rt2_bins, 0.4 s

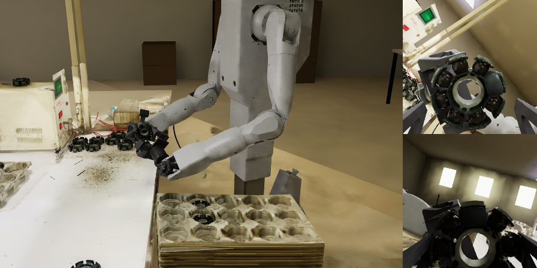R 564 49 261, 6 91 40, 95 -18 26, 83. L 560 87 247, 11 -92 38, -56 26 79, 89. Base. Head 0 63. Camera 1012 1686 858, -38 -86 -34, -92 40 0

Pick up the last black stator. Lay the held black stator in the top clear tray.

0 128 128 128 128 128 128 67 127 120 128 128 130 126 0 128 128 128 128 128
